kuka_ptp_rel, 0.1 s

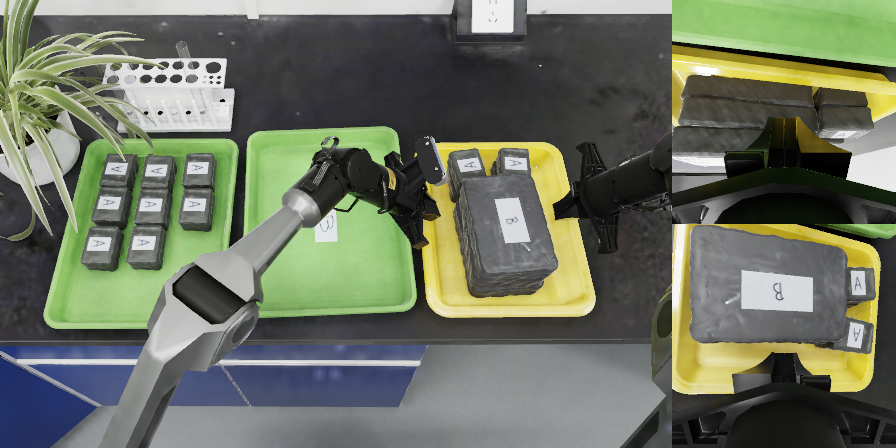R joints -15 115 -90 24 67 57, 423 -335 123, 20 33 -92, 96 10 24, 0. L joints -36 142 -126 -35 51 57, 437 -132 96, 15 -65 -75, 97 23 0, 0. Camera -25 6 896, 48 1 -88, 2 -100 -1

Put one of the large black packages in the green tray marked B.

L: PTP_REL {A1 -0.29, A2 0.48, A3 -0.84, A4 -0.46, A5 0.53, A6 0.46}
